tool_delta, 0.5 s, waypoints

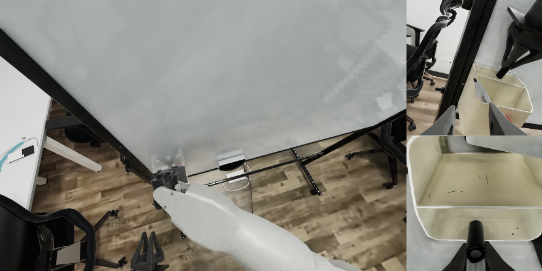R -102 576 134, -11 93 35, -96 -2 -26, 16. L -162 593 -46, -11 -9 99, 94 -33 7, 29. Base. Camera 1588, 1 89 46, 100 -2 0

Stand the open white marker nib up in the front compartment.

R502502512500500500484 L499497488498498500501 B500500499
